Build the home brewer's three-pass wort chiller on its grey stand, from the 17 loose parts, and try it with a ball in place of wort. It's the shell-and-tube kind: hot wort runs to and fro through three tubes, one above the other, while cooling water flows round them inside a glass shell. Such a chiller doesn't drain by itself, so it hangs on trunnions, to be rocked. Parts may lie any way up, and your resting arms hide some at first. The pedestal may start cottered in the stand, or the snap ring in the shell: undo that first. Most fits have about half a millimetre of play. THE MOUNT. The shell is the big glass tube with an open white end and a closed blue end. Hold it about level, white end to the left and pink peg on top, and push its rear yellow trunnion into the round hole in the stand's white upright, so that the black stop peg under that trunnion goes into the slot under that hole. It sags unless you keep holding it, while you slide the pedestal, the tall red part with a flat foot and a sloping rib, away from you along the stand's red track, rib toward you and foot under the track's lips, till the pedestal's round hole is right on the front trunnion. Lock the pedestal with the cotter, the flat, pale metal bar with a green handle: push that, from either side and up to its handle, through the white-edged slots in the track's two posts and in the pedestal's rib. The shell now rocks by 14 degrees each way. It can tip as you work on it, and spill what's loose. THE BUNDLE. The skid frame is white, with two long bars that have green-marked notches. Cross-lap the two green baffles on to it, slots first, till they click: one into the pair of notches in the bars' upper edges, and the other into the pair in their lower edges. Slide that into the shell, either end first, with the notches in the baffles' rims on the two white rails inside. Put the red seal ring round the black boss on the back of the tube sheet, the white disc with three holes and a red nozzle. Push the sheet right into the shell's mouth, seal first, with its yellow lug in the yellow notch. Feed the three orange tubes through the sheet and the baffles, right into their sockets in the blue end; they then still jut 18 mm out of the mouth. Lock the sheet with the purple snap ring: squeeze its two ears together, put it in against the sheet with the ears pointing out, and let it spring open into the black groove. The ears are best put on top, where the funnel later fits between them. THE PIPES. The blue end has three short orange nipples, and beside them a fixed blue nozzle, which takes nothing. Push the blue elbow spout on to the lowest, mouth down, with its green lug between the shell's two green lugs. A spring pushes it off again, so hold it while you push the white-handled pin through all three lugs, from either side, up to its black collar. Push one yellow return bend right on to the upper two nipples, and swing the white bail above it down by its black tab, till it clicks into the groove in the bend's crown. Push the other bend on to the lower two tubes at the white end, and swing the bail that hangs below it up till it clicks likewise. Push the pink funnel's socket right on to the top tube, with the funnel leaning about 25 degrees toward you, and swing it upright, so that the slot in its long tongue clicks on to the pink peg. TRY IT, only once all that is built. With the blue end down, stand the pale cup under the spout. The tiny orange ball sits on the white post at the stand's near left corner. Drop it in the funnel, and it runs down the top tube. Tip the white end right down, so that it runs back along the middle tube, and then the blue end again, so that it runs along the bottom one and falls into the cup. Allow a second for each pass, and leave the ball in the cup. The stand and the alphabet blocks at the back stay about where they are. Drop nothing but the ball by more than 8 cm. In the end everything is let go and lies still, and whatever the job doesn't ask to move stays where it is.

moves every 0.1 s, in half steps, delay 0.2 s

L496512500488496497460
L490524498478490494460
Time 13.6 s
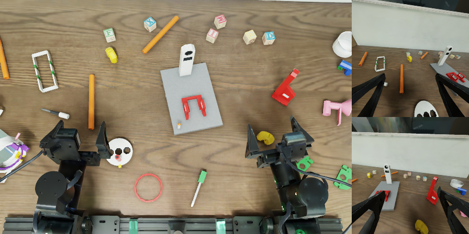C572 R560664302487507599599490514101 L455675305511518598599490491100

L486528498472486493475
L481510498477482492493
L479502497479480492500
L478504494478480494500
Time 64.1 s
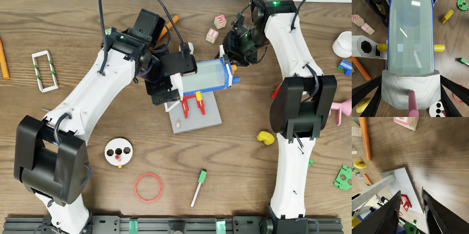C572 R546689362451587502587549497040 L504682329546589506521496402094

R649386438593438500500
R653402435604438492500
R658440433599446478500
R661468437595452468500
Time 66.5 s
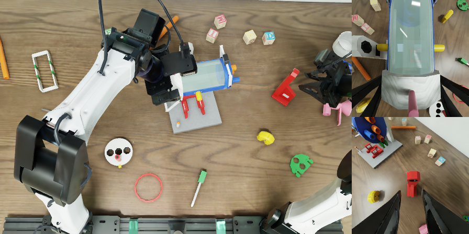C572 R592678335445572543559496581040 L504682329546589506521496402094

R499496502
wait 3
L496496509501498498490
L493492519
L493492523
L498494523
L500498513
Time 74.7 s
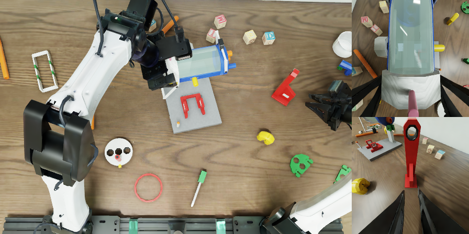C572 R602696329432550553559495580026 L502681338548588506521495402094

R473518516494502504500
R480514510493504506500
R487510509494504504500
R489508510496504503500
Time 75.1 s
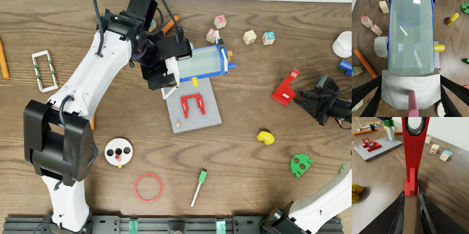C572 R596700333431551552558496581026 L502681338548588506521495402094

R487508509
R488506507
R493502506
R498498504
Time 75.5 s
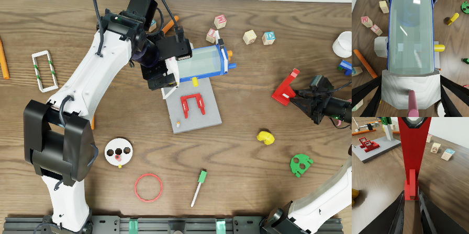C572 R594702334431551552559497581026 L502681338548588506521495402094

R501496503
hold
hold
hold
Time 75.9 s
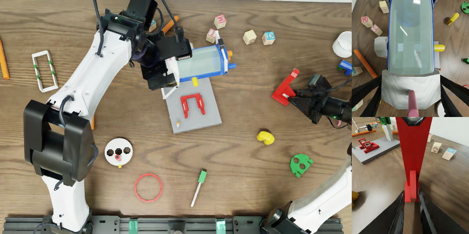C572 R594702335431551552559499580025 L502681338548588506521495402094

R502498501500500500474
R500498500500500500474
R500498500500500500491
R500498500500500500490
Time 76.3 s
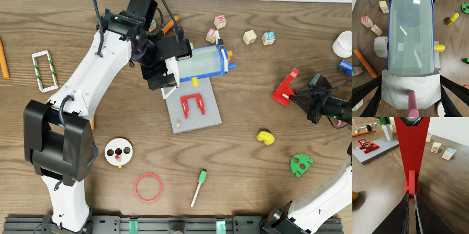C572 R594702335431551552560499580010 L502681338548588506521495402094

R500498500501500498490
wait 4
R504460506504500497490
R508420511507500494490
R499406511509484467490
R496400518517468437490
R479406512519450414490
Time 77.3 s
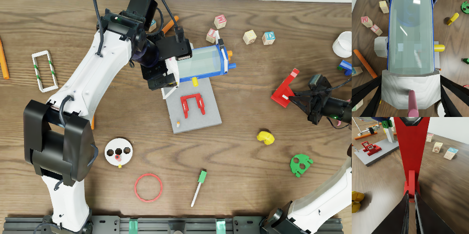C572 R593697334431553549559501581010 L502681338548588506521495402094

R467418500514444400490
R443430480504458398490
R427436463496478401490
R408450441493518426490
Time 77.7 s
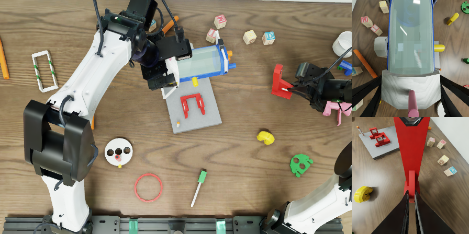C572 R579682332451580535524474594010 L502681338548588506521495402094

R407468434496554447490
R412480419505586476490
R418480412516604494490
R436478410530614521490
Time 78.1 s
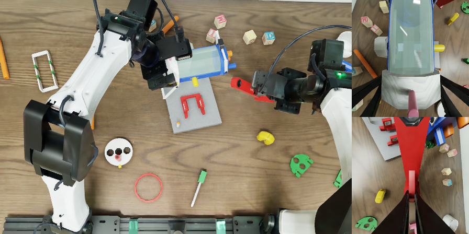C572 R558678322476589539523466591010 L502681338548588506521495402094

R452478415542620542490
R465494435544616565490
R467506453543608582490
R463542485531590579490
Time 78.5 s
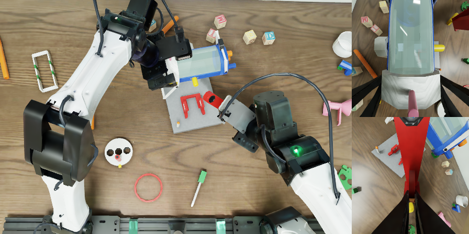C572 R540676305483575564564459565010 L502681338548588506521495402094

R454570505522576570490
R466572511514560553490
R483570503509546537490
R501538503509538527490
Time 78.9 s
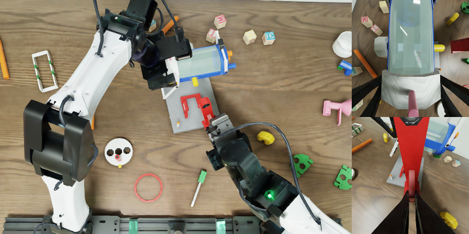C572 R526686302477558578591484538010 L502681338548588506521495402094

R504518506510530520490
R511508510509524513490
R512506512509520509490
R506494525509514504490
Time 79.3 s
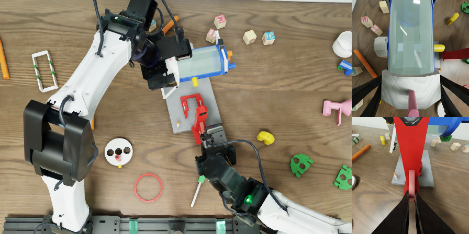C572 R524693301478553582596498528010 L502681338548588506521495402094

R498484537508508502490
R500484538509508500490
R496482536509506500490
R502494528506504496490
